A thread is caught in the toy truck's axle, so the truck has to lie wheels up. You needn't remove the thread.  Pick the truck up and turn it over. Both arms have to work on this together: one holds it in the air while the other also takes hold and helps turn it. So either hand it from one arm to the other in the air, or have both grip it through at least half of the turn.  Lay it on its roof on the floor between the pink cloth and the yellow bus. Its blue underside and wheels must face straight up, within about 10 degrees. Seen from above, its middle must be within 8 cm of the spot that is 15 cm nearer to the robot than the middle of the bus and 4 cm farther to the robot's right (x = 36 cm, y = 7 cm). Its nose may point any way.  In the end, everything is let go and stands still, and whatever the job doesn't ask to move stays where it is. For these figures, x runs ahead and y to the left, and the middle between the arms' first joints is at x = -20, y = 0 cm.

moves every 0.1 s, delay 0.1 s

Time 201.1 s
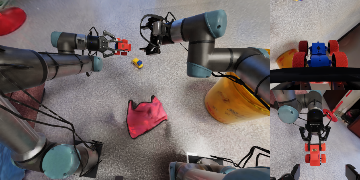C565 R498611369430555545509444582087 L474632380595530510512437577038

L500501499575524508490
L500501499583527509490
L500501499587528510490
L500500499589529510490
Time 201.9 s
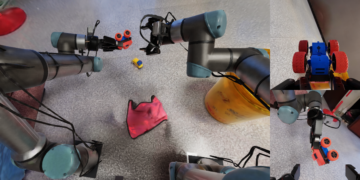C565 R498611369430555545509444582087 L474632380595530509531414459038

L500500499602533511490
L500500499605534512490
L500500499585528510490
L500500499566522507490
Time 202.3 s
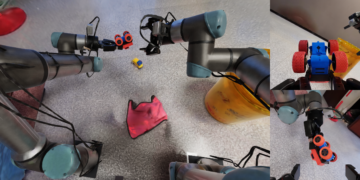C565 R498611369430555545509444582087 L474632380595530509520463410038

L500500500547515505490
L500499500529509503490
L500499500516505502490
L500500500508502501490
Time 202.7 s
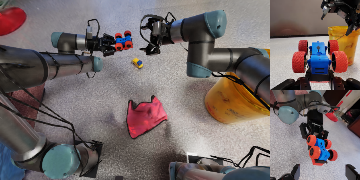C565 R498611369430555545509444582087 L474632380595530509507506400038

L500500500504501500490
hold
hold
hold
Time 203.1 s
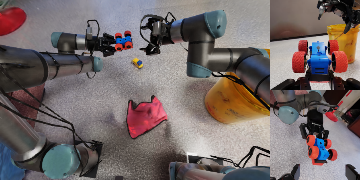C565 R498611369430555545509444582087 L474632380595530509506512401038

hold
hold
L503510501498501501490
L511536506497503503490
L522575510496507506490
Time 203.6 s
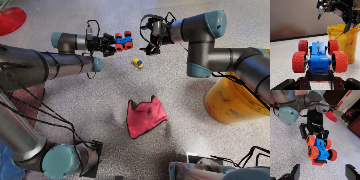C565 R498611369430555545509444582087 L474633380595530509505512401038

L534617512495511508490
L530603509496510507490
L536629503495512509490
L527598499496509507490
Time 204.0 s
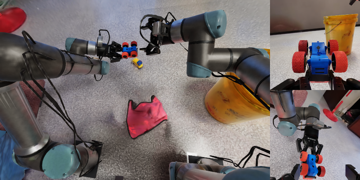C565 R498611369430555545509444582087 L480654383594535501498508400038

L531620491496512508490
L531634482495514508490
L525609483496511507490
L522608478496511507490
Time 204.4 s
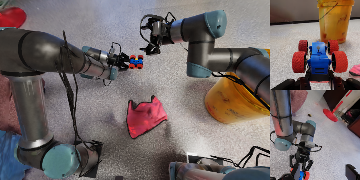C565 R498611369430555545509444582087 L488683381591541491488504401038

L517586479497509505490
L511561484498507504490
L507539490499504502490
L504521495
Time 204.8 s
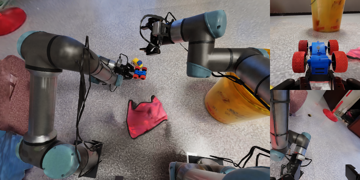C565 R498611369430555545509444582087 L492704376588545482480500402038

L502510498
L501504500
L501502500
hold
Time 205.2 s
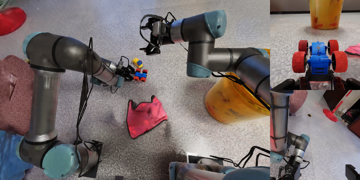C565 R498611369430555545509444582087 L493708375587545481479500402038

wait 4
L500500500
L500501500
L500502500
L500503500
L500504500
L500504500
L500504500
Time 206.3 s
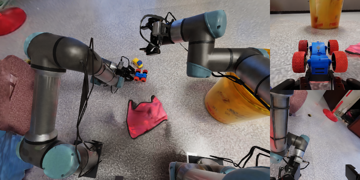C565 R498611369430555545509444582087 L493709375587545481479500402038

L500504500
L500504500
L500504500
L500505500
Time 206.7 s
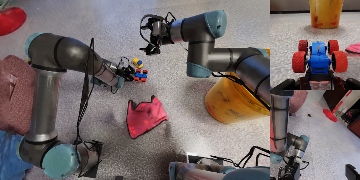C565 R498611369430555545509444582087 L493710375587545481479500402038

L500504500
L500504500
L500504500
L500504500
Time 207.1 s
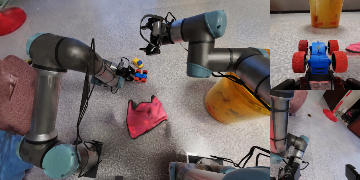C565 R498611369430555545509444582087 L493711375587545481479500402038

L500504500
L500505500
L500504500
L500504500
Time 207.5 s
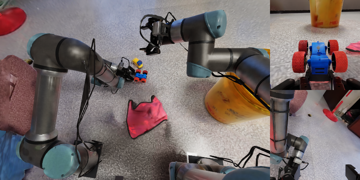C565 R498611369430555545509444582087 L493712375587545481479500402038

L500504500
L500504500
L500504500
L500505500
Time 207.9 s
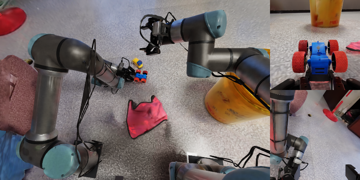C565 R498611369430555545509444582087 L493713375587545481479500402038

L500505500
L500505500
L500505499
L500504499
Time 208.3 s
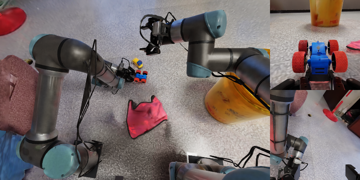C565 R498611369430555545509444582087 L493714375587545481479500402038

L500504499
L500504500
L500505500
L500505500
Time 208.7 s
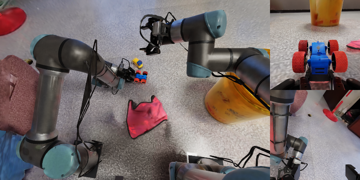C565 R498611369430555545509444582087 L493715375587545481479500402038

L500505500
L500505500
L500500500
hold
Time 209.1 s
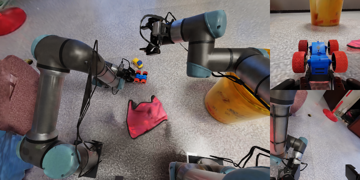C565 R498611369430555545509444582087 L493715376587545481479501402038

L500499500
hold
L500499500500500500525
L500499500500500500525
L500499500500500500525
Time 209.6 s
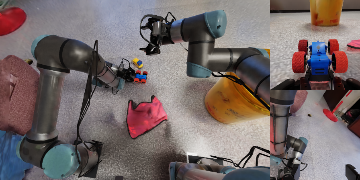C565 R498611369430555545509444582087 L493715376587545481479500402038

L500499500500500500525
L500499500500500500522
L500499500500500500506
hold
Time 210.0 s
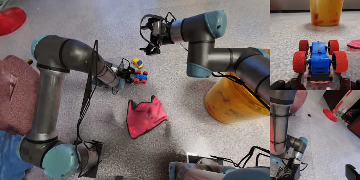C565 R498611369430555545509444582087 L493715376587545481479500402063

hold
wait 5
L491495501500500500524
L483490503500500500524
L471482506500500500524
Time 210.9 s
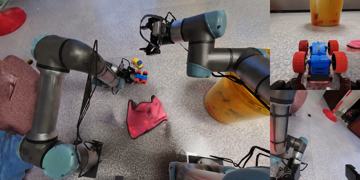C565 R498611369430555545509444582087 L493715376587545481479500402063

L462475508500500500524
L458457509500500500511
L456441509
L467448506
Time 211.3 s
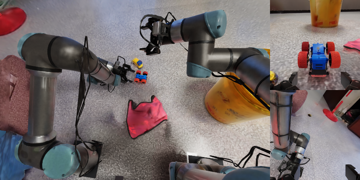C565 R498611369430555545509444582087 L485709378587545481479500402087

L477461504
L487477501
L493488501
L497494500
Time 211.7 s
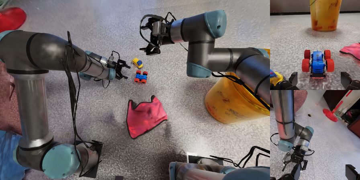C565 R498611369430555545509444582087 L478698379587545481479500402087

L498497500
hold
hold
hold
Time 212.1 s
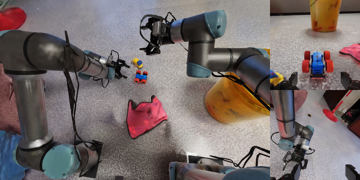C565 R498611369430555545509444582087 L478697379587545481479500402087

hold
hold
hold
hold
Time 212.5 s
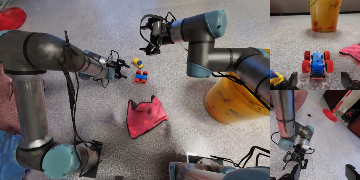C565 R498611369430555545509444582087 L478697379587545481479500402087

hold
hold
hold
hold
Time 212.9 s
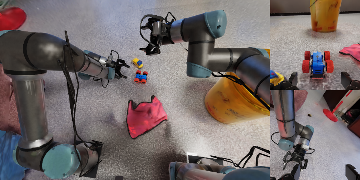C565 R498611369430555545509444582087 L478697379587545481479500402087

hold
hold
hold
hold
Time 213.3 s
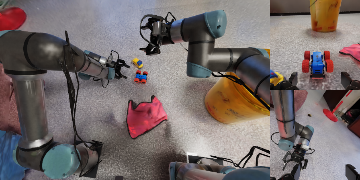C565 R498611369430555545509444582087 L478697379587545481479500402087

done
